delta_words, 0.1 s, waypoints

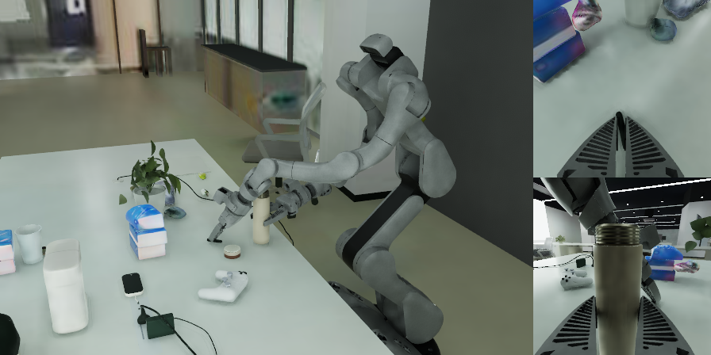R -25 826 1802, -77 20 -61, -62 0 78, 72. L -206 904 1800, -51 81 29, 49 0 87, 12. Camera 924, 0 34 94, 100 0 0

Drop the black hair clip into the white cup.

R right 0 tipaway 0 close 41 L left 1 up 1 away 1 tipaway 0 open 2
